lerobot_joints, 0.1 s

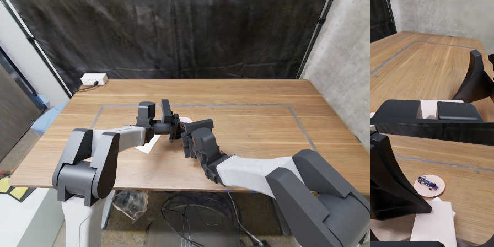R joints 33 114 62 26 17 7, 458 -5 58, 87 23 -43, 26 -97 2, 61. L joints -9 130 86 14 65 26, 500 22 79, 22 -95 -21, -97 -23 3, 0. Camera 37 18 637, 68 2 -73, 2 -100 -2
{"right_j1.pos": 32.8, "right_j2.pos": 113.8, "right_j3.pos": 61.5, "right_j4.pos": 25.7, "right_j5.pos": 16.6, "right_j6.pos": 7.0, "right_grip.pos": 82, "left_j1.pos": -9.1, "left_j2.pos": 130.2, "left_j3.pos": 86.1, "left_j4.pos": 14.3, "left_j5.pos": 65.2, "left_j6.pos": 25.8, "left_grip.pos": 0}

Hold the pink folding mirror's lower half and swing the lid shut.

{"right_j1.pos": 32.6, "right_j2.pos": 113.2, "right_j3.pos": 62.4, "right_j4.pos": 23.4, "right_j5.pos": 16.5, "right_j6.pos": 7.9, "right_grip.pos": 80, "left_j1.pos": -9.1, "left_j2.pos": 132.3, "left_j3.pos": 82.3, "left_j4.pos": 19.6, "left_j5.pos": 66.6, "left_j6.pos": 26.8, "left_grip.pos": 0}
